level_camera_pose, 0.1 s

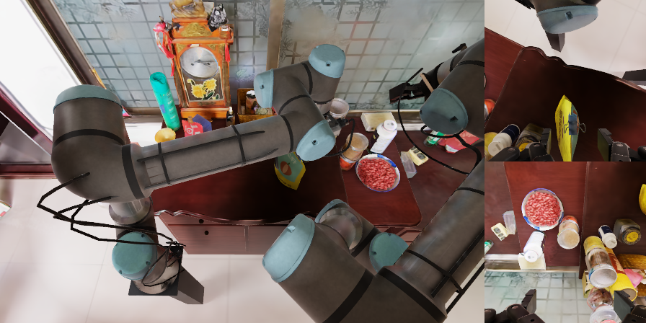R 444 555 546, 2 87 49, -100 1 1, 88. L 171 679 486, 0 100 0, -91 0 -41, 56. Camera 983, -2 84 53, 100 3 0
R611639386502587549400501501088 L543670371500600500409500459056

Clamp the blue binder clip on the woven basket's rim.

L542677372500600500410500456056
